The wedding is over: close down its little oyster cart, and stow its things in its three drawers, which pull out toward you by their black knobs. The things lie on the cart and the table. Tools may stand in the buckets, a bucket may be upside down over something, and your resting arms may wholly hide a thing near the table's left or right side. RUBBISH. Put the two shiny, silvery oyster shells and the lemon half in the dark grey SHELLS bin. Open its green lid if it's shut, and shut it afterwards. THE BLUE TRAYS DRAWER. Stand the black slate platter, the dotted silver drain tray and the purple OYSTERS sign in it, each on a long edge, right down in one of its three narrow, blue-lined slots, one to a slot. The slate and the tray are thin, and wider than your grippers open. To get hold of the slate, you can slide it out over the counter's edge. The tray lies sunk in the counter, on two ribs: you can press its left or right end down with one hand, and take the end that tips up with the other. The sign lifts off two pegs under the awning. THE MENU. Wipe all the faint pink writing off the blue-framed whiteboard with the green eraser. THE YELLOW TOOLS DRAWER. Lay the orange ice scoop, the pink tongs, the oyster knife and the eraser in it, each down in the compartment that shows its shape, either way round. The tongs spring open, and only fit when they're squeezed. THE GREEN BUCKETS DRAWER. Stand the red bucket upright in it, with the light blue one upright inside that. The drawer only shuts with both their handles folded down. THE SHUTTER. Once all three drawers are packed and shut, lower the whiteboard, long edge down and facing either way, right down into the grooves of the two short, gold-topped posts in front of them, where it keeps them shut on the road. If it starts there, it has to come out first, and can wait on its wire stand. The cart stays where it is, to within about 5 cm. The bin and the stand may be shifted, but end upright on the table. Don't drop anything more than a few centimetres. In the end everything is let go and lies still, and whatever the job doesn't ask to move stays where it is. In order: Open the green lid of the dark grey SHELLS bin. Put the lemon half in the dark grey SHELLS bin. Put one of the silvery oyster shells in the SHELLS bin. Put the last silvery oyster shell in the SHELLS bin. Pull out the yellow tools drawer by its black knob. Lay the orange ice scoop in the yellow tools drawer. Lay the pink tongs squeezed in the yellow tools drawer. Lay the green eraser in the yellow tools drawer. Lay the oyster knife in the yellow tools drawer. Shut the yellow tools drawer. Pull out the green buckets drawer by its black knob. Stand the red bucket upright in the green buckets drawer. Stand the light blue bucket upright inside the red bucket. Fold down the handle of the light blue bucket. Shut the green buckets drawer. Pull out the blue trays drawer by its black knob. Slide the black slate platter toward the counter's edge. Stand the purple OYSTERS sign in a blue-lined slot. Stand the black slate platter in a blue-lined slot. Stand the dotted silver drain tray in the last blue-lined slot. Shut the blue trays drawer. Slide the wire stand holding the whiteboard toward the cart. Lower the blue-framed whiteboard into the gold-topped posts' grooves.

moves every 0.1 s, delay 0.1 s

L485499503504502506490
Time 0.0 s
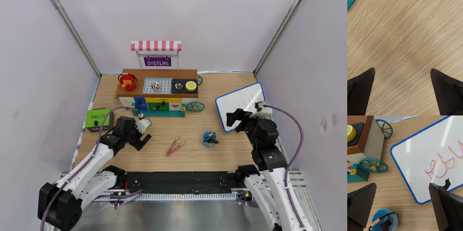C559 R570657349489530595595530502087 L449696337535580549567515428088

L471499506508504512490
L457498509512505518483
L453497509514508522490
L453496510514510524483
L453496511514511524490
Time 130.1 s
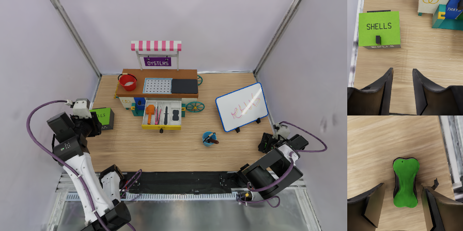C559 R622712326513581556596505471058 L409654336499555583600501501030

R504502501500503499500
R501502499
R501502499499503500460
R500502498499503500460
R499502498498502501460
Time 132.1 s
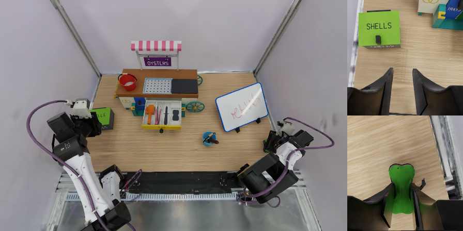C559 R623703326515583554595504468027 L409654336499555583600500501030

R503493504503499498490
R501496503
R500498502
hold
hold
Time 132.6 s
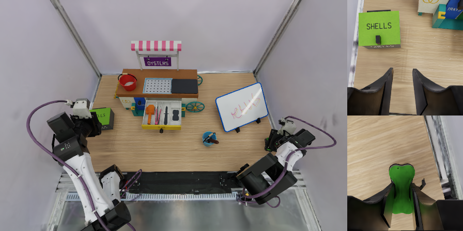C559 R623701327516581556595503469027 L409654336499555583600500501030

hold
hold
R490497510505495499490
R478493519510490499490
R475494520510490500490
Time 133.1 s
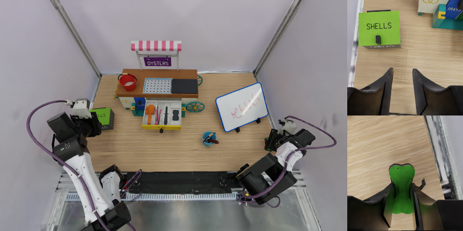C559 R623700328515580558596503471027 L409654336499555583600500501030

R467498522511488502490
R462503522511487504490
R466506518509489505490
R465502520511489504490
R466499523512489503490
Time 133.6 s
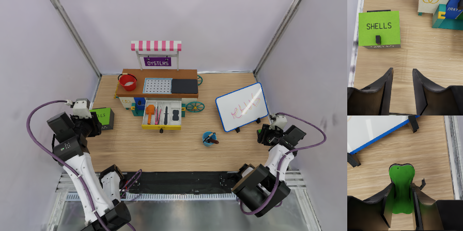C559 R612695338506569572599504488027 L409654336499555583600500501030

R469502520510490503490
R467501521511489503490
R468499523512489503490
R471501519511490503490
R469498522512489503490
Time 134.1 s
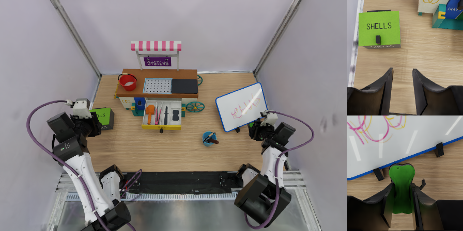C559 R600692347493558581600505505027 L409654336499555583600500501030

R469497523513489503490
R472498521511490502490
R471499521511490502490
R475499520511491502490
R474500520511491502490
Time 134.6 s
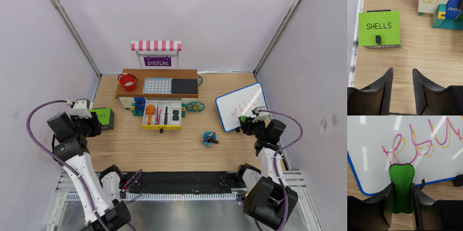C559 R589689356480545587598503521027 L409654336499555583600500501030

R482502513507494502490
R486501511507496501490
R488501509506496501490
R486505508505496501490
R487508506503497502490
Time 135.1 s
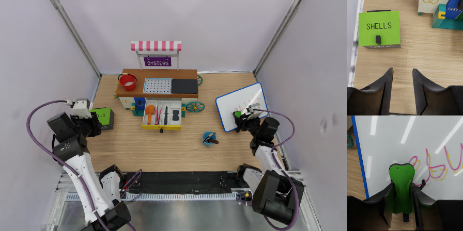C559 R582686362471535589595500531027 L409654336499555583600500501030

R489507505503497502490
R491507504502498502490
R492508503502498501490
R491508502501498501490
R492509501501498501490
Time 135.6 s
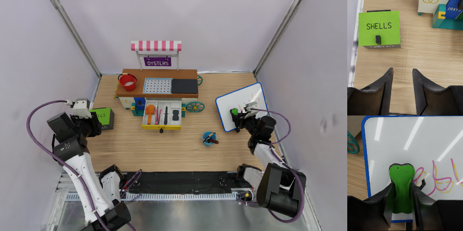C559 R579684365466529589593499536027 L409654336499555583600500501030

R494510500
R497512498
R497512496498501502490
R498513495497501502490
R498514495497501502490
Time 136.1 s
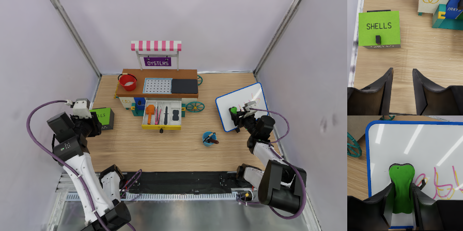C559 R577683366464526590593497537027 L409654336499555583600500501030

R498514495496501502490
R498513496497501502490
R499508498
R501504500
R502500501
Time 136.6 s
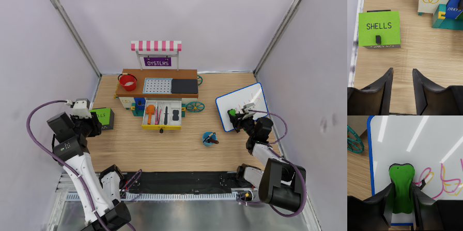C559 R576687365464529589593501538027 L409654336499555583600500501030

R502498501
R502499501
hold
hold
hold
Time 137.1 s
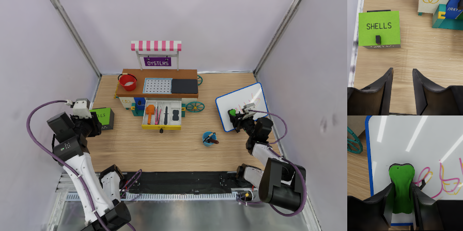C559 R577687365465528589593500537027 L409654336499555583600500501030

R499504504499499500490
R497508508498498500490
R496512511497498500490
R495510513498497500490
R509497522
R522486530503499499490
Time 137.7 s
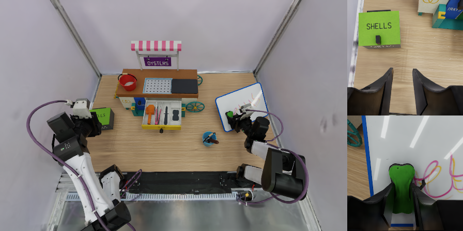C559 R575694366462533586592505539027 L409654336499555583600500501030

R532481535504499498490
R537480535504499498490
R535484531502498498490
R532487529500496498490
R531489528499498500490
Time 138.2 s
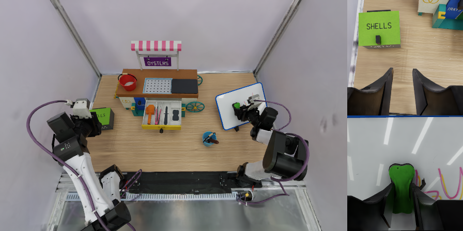C559 R588688380464530588593503537027 L409654336499555583600500501030

R532490528498500502490
R533492527496505505490
R534492527495509508490
R536492527494512510490
R539493528493515511490
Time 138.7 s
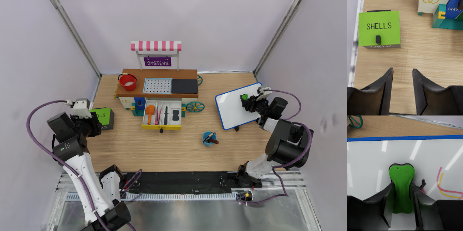C559 R600683391467529590594507532027 L409654336499555583600500501030

R541494528493516512490
R543495527492518512490
R543504515492519513490
R544511503492520514490
R536519490492517512490
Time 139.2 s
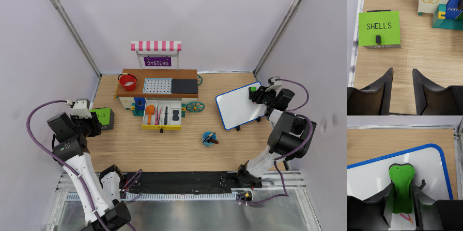C559 R612681400479530593597519516027 L409654336499555583600500501030

R528521483494513510490
R505519478496504504490
R484519473498496499490
R469516470500489495490
R461512468502485492490
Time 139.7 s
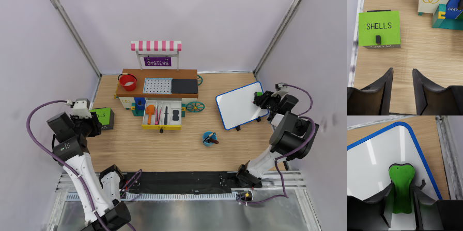C559 R618687393488533594597525503027 L409654336499555583600500501030

R455509468503482491490
R453507470504480489490
R451505471504479489490
R452504472505479488490
R453504471505479488490
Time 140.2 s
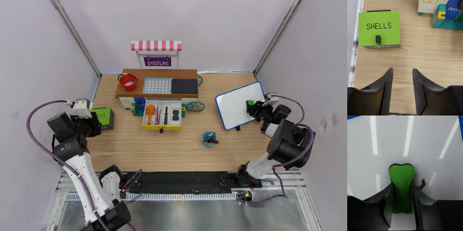C559 R604692381476532591597514520027 L409654336499555583600500501030

R453505471505480489490
R454505471504483491490
R455505471504487493490
R457504470503491496490
R459504471503494497490
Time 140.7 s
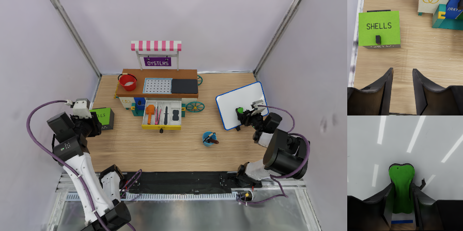C559 R589695371465532588593505535027 L409654336499555583600500501030

R474501481502497498490
R488499492
R500480499
R502465499
R501451498
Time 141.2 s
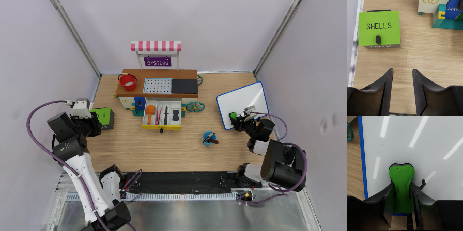C559 R581695365462532587592503539027 L409654336499555583600500501030

R502443500
R501466499496500502490
R499491496492499503490
R498508494491499504490
R498508496493499503490
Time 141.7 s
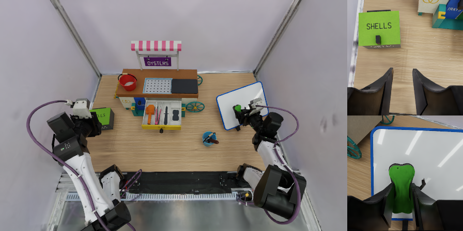C559 R581678365463528588592498539027 L409654336499555583600500501030

R499501498497499502490
hold
R500497500
R500495501
R501495502
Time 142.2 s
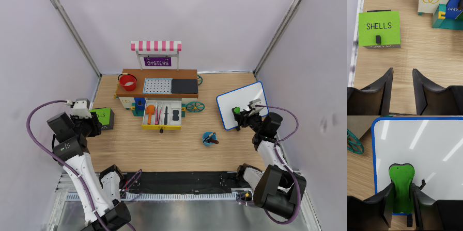C559 R580680364462532587592503539027 L409654336499555583600500501030

R500497501
hold
hold
hold
R485499501497501500490
R470498501494502500490
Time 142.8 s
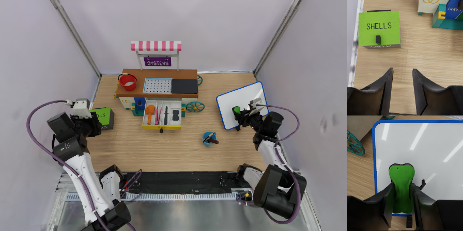C559 R580679364461531587592503540027 L409654336499555583600500501030

R458497501491504500490
R468496501493506499490
R475497502491511499490
R477500503488513499490
R469498503487514498490
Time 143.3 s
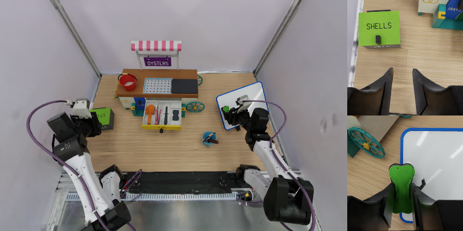C559 R564678364459539582590506542027 L409654336499555583600500501030

R476497503489512498490
R479501503488515498490
R479505502486516497490
R471502502485517497490
R477500501488514497490
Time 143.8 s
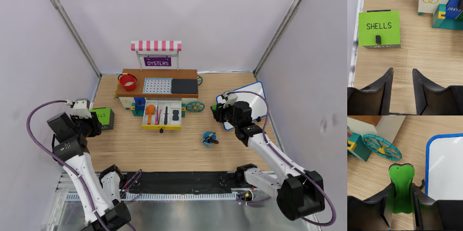C559 R546676365464552577593511536027 L409654336499555583600500501030

R480499502489516497490
R480501502488517496490
R471500502487517495490
R476500501490514496490
R479502500490515495490
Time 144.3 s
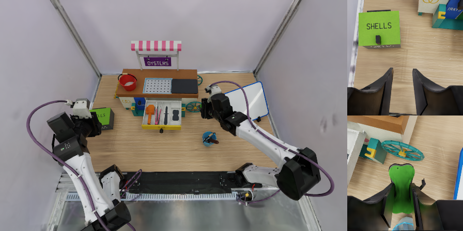C559 R531674366473564572596514525027 L409654336499555583600500501030

R479503499490516494490
R470501501489515493490
R475502498491512494490
R479505497492513493490
R481507497492514492490
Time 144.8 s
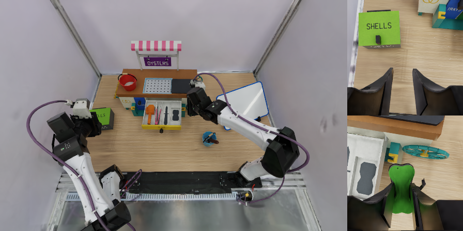C559 R518674367481573566598513514027 L409654336499555583600500501030

R473505499493513492490
R477506498494511493490
R485508496495510492490
R491507496497509492490
R491504498498508492490
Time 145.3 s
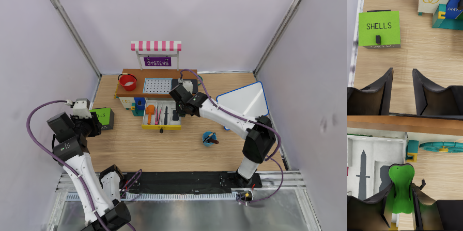C559 R505676368490580559599511503027 L409654336499555583600500501030

R492505497499506492490
R496505498499506493490
R499504498500505493490
R500502498501505493490
R500502499501504493490
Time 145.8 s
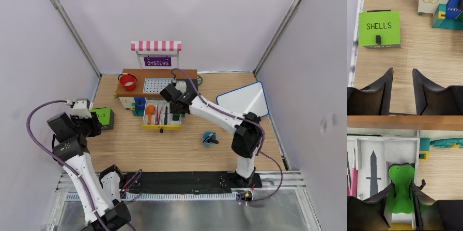C559 R499677368493582557600509499027 L409654336499555583600500501030

R499502499501504493490
R499502499501504493490
R502502499502503493490
R505502498502503493490
R508501498502502494490
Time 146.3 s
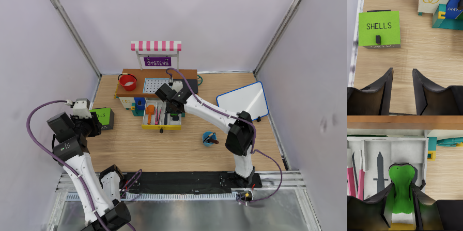C559 R496678367495583556600508497027 L409654336499555583600500501030

R508500499503503494490
R507500500503502494490
R507500500503502494490
R506500500503502495490
R505500501502501497490
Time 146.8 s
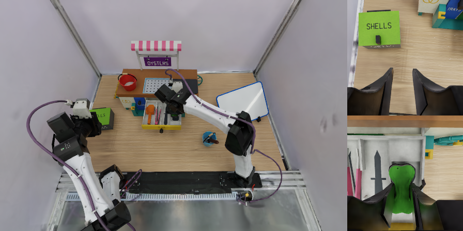C559 R497678367498583556600505496027 L409654336499555583600500501030

R503500501
R502501501
hold
hold
hold
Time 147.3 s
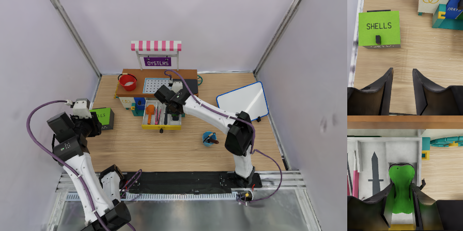C559 R498678368500581558600503495026 L409654336499555583600500501030

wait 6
R500507498
R500511498
R500513498500501500490
R499506499
R497502500502501502490
R497503500502501503490
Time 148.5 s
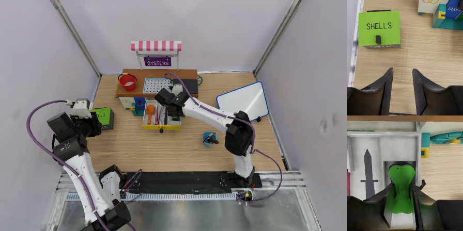C559 R499683367502582557600501495026 L409654336499555583600500501030

R498505499502501502490
R498504499502501502490
R497501500503501503490
R497499499503501503490
R497498498502501502490
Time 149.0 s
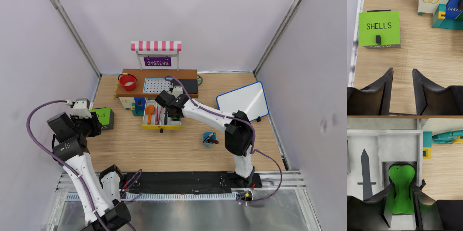C559 R499685367502582558600501495026 L409654336499555583600500501030

R497499498
R498499498
R498499498
R498498498
R498499498
R498499498
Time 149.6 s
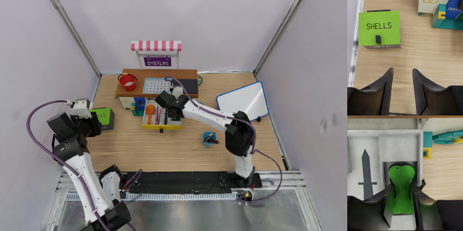C559 R498685367502581558600502494026 L409654336499555583600500501030

hold
hold
hold
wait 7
R501499500500500501514
R501499500500500500509
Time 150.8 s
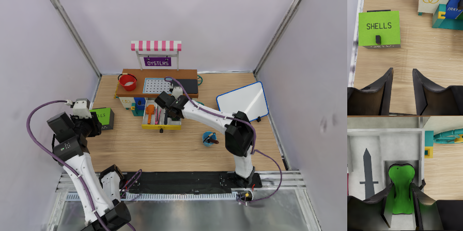C559 R498685367502581559600502494026 L409654336499555583600500501030

R501499500500500500508
hold
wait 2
R502482499499499500500
R504465498
R514463489495495499500
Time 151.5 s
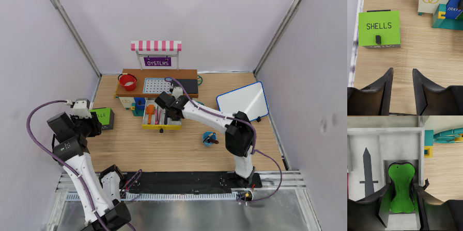C559 R498684366502582558600502494035 L409654336499555583600500501030

R525466482491492498500
R532478476489489497500
R538488473486488496500
R541500470485487494500
R539506469484486493500
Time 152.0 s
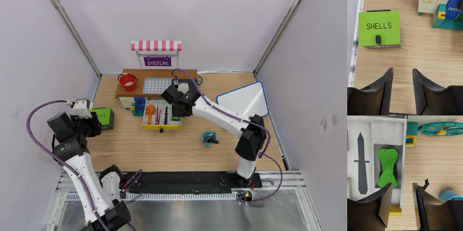C559 R508674358498587549600501503035 L409654336499555583600500501030

R538509468483485493505
R537508469483484494505
R535508471484485495500
R536508470484484495500
R535509469483483494500
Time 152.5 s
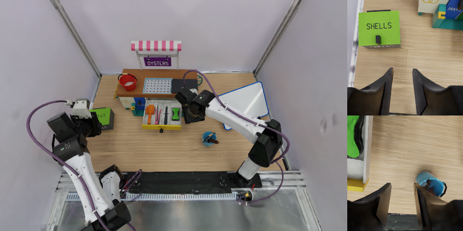C559 R523677347499595532598495518039 L409654336499555583600500501030

R530508473484485495500
R531508472483484494500
R532509471482483494500
R528508475484485495500
R526506476484485495500
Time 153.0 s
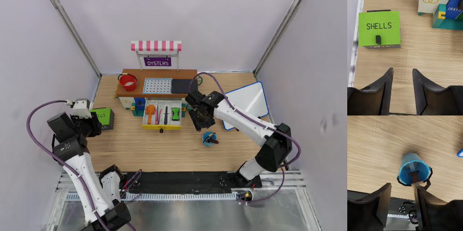C559 R535680337502599515593493535039 L409654336499556583600500501030

R523504478485486496500
R522504478485486496500
R519503482487489497500
R516501484488490497500
R514501486489492498500
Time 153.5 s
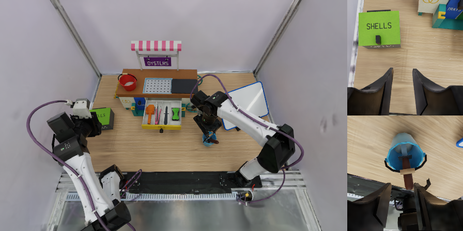C559 R542681331505600503588494547039 L409654336499556583600500501030

R513501486490492498500
R512502487490493498500
R511502487491493498500
R511501488491494498500
R511501488491494497500
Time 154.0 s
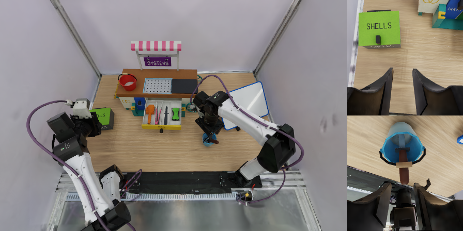C559 R545681329508600497584495554039 L409654336499556583600500501030

R510500490492496498500
R507501491493497499500
R505501493494498499500
R504501494495499499500
R503501495495499499500
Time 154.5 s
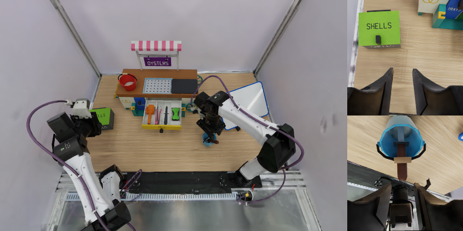C559 R547681327509599493582496557039 L409654336499556583600500501030

R503501495496499500500
R502501496496499500500
R501501497
R501501498
hold
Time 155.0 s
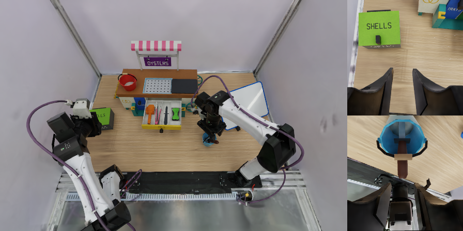C559 R548681326509599490582498558039 L409654336499556583600500501030

hold
hold
hold
hold
hold
hold
